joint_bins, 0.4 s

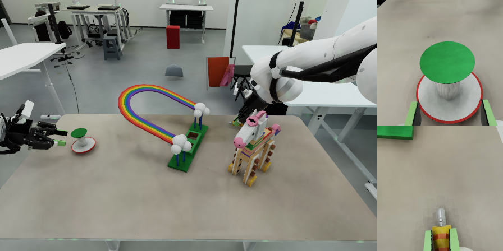R joints 4 28 4 -103 38 134 -95, 668 -239 33, 11 49 -86, 98 -21 0, 19. L joints 6 13 24 -130 -69 101 147, 502 458 67, 30 -84 -46, -94 -33 0, 56. Camera -69 1 584, 79 -2 -61, -1 -100 2

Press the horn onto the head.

159 90 110 129 57 100 226 1 128 128 128 128 128 128 128 172
